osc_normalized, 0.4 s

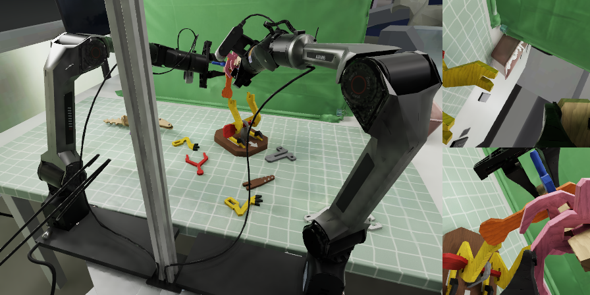R 366 -42 304, 80 44 -42, 59 -41 69, 65. L 491 50 252, 58 -76 -29, 47 2 88, 24. Camera -390 -207 531, 81 25 -54, 29 -96 0

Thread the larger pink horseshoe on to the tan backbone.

[-0.025, 0.024, -0.019, 0.329, 0.186, -0.175, 0.53, 0.000, 0.000, 0.000, 0.000, 0.000, 0.000, 1.00]
